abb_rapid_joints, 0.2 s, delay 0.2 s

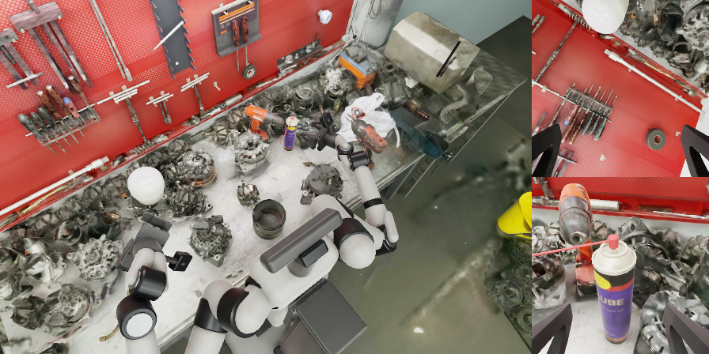R joints 34 40 51 -122 43 24 -38, 424 -456 185, 94 20 -26, 21 -98 0, 69. L joints 46 69 127 -142 27 -37 -87, 279 253 454, 79 -1 -62, -32 85 -42, 89. Camera -135 204 1232, 40 -32 -86, -60 -80 2
T_ROB_R: MoveAbsJ [33.9,40.3,50.8,-121.8,42.6,23.6,-37.7], vmax, fine, tool0;
T_ROB_R: g_MoveTo 68.8;
T_ROB_L: MoveAbsJ [46.2,69.0,127.4,-141.9,27.4,-37.5,-86.5], vmax, fine, tool0;
T_ROB_L: g_MoveTo 89.4;

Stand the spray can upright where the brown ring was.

T_ROB_R: MoveAbsJ [34.2,40.5,51.6,-122.2,43.0,23.7,-38.8], vmax, fine, tool0;
T_ROB_R: g_MoveTo 69.6;
